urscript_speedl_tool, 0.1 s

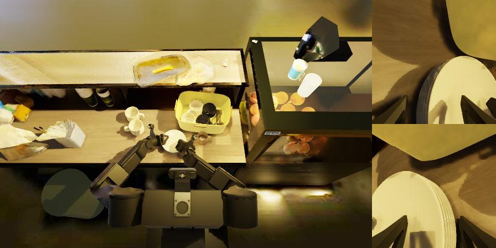R -39 1249 578, -22 61 76, 81 55 -21, 58. L -164 1241 614, 56 61 57, 81 -54 -22, 59. Camera 1280, -2 87 50, 100 2 0

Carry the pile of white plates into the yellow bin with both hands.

speedl(in_tool([-0.014, -0.032, 0.014, 0.00, 0.00, 0.00]), a=5) # right
rq_move(102) # right
speedl(in_tool([-0.012, 0.032, 0.013, 0.00, 0.00, 0.00]), a=5) # left
rq_move(101) # left
